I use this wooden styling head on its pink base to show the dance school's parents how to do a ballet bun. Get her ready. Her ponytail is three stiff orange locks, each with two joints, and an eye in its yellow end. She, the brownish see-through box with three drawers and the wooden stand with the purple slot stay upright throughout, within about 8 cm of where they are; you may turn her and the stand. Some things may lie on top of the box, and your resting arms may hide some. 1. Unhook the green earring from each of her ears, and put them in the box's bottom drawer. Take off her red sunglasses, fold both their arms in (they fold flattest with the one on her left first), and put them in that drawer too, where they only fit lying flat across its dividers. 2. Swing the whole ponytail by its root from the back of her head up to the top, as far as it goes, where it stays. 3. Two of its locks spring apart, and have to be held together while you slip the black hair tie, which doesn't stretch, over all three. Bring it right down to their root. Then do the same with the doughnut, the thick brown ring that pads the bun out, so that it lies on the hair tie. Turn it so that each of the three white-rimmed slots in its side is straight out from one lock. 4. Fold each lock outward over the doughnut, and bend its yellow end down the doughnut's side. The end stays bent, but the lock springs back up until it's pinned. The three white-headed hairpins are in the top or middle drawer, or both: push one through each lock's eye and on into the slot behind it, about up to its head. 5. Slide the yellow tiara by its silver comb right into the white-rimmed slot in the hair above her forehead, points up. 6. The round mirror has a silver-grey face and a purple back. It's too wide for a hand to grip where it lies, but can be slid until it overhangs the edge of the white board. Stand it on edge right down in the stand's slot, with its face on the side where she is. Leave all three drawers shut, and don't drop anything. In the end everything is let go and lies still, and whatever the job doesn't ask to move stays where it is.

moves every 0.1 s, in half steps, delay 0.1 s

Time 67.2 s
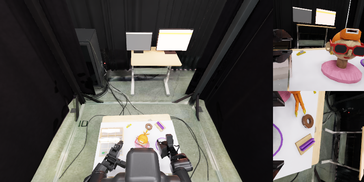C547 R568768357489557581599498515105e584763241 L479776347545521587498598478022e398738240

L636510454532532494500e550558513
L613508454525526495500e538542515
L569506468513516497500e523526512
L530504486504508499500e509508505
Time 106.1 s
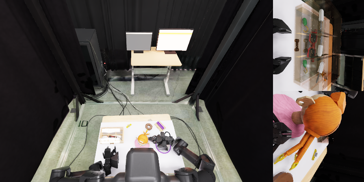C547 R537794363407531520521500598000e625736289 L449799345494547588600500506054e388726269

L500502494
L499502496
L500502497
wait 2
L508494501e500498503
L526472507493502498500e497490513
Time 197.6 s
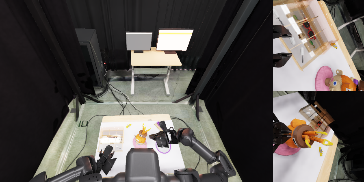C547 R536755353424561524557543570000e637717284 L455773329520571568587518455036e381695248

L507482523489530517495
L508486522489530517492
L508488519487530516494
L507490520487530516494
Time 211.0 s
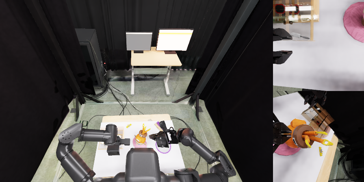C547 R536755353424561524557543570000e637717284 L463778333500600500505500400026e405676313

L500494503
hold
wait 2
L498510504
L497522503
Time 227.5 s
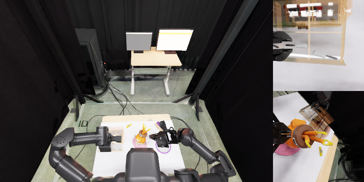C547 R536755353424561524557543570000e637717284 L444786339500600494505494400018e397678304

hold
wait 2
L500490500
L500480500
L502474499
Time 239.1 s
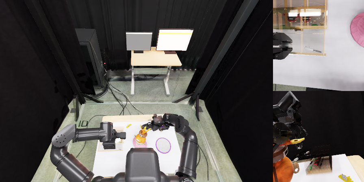C547 R520753373401502484505598479000e592693335 L454771340501600493505493400011e402671307

R503504495
R503502497
R502502499
R502502499
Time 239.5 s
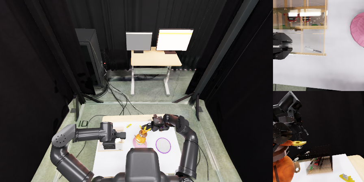C547 R520753372401501484505598479000e593693335 L454771340501600493505493400011e402671307

R502502499
R502502499
R502502499
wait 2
Le499502498
L503500500497492497490e496504498
L506498500496484493490e495508497
L508494504495476491490e491512495
L513490503494470490490e491514495
L517488504491466486490e489516493
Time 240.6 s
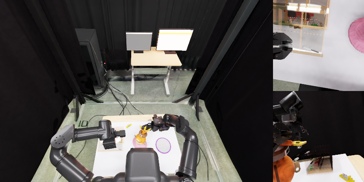C547 R520753372401501484505598479000e593693335 L455771339505599491515490402011e401672306

L519482505489462483490e485520492
L523476502487458482490e484522490
L525470502486458480490e484520487
L527464504484460477490e484520487
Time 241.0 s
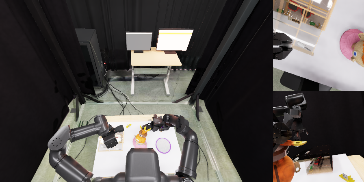C547 R520753372401501484505598479000e593693335 L460766338522596485542477412011e398676304

L528456505482460479490e484522487
L528450505482462479490e487522488
L528446508482466476490e486518486
L523444509484470477490e487516485
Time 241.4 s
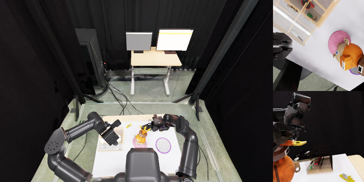C547 R520753372401501484505598479000e593693335 L466758338539590481557460428011e395680302

L518444509485474479490e488516486
L515448508487478482490e490514488
L511456509490482485490e492510491
L506466508493488488490e494508492
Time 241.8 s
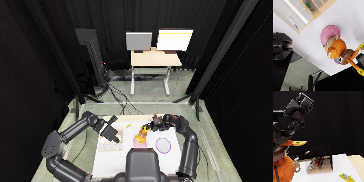C547 R520753372401501484505598479000e593693335 L471746339557579480562442447011e392683299

L502480506496492493490e496504495
L500494503e499502498
hold
hold
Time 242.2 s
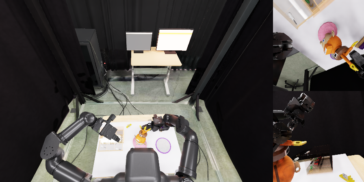C547 R520753372401501484505598479000e593693335 L471742339562576481561438451011e392684298

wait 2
L509502508500498497490e502502506
L539502525499494490490e510514518
L577500548499486480490e517528533
L606500570497476471490e525546542
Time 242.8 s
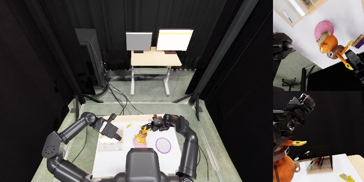C547 R520753372401501484505598479000e593693335 L477742343567573484560435453011e393686301

L622502589492466465490e531564547
L626506600483458462490e537580547
L615514609475450461490e542592541
L595528613468444465490e543602529
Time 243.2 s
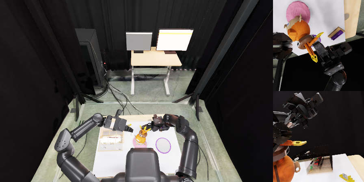C547 R520753372401501484505598479000e593693335 L501743362585553500551418474011e399699309

L569544610459442469490e544604515
L544558593457446474490e542600504
L523568574458454481490e535586494
L510564552464464486490e529566491
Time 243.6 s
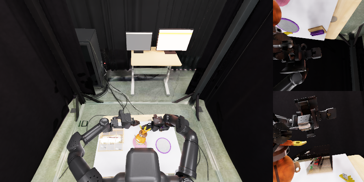C547 R520753372401501484505598479000e593693335 L514752383589539522536408517011e407718312

L504542530477478491490e518540493
L502516512491492495490e507518496
L503498503
L501496502
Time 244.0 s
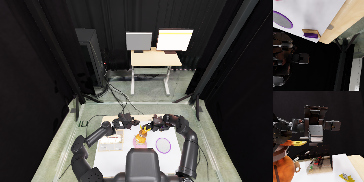C547 R520753372401501484505598479000e593693335 L514760389588538529528410534011e410726311

hold
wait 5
L499508496
L497514490
L495518488
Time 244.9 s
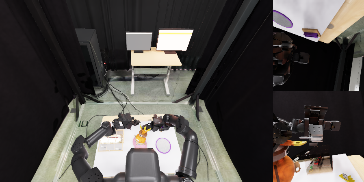C547 R520753372401502484505598479000e593693335 L515760388588537529527410533011e411726310

L495514491
L498514491
L497514490e500518487
L497516490e501520486
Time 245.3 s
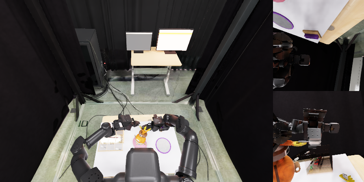C547 R520753372401502484505598479000e593693335 L514762387588537529527410533011e410727309

L498508494
L500504494
L499506493
L499508493
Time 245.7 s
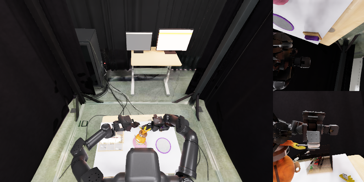C547 R520753372401502484505598479000e593693335 L514764385588537529527410533011e410730308

L495510494
L496510495
L496508495e502514490
L498508494e501516489
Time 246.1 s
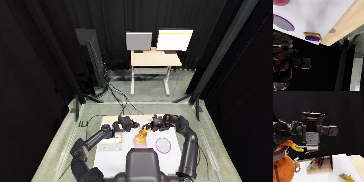C547 R520753372401502484505598479000e593693335 L514765384588537529527410533011e410730307

L500506494
L502504493
L502504493
L499504493
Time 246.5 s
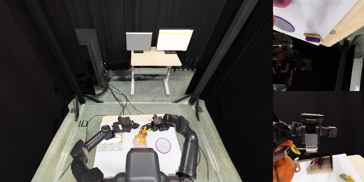C547 R520753372401502484505598479000e593693335 L514766383588537529527410533011e410732305

L497504497
L497504497
L499502496
L499502496
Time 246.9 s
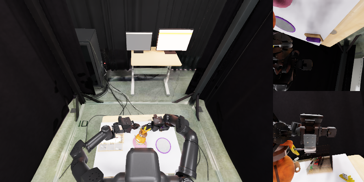C547 R520753372401502484505598479000e593693335 L514766383588537529527410533011e409732305

L500502494e501512492
L499502496e501512492
L500502494
L502500496
